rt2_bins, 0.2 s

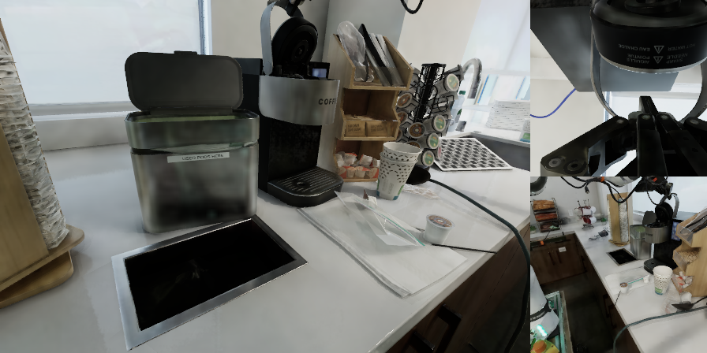R 797 65 429, 71 -2 -71, 1 100 -2, 0. Camera 276 489 319, 74 -53 -41, -57 -82 5

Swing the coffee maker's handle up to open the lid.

0 128 128 128 129 128 128 255
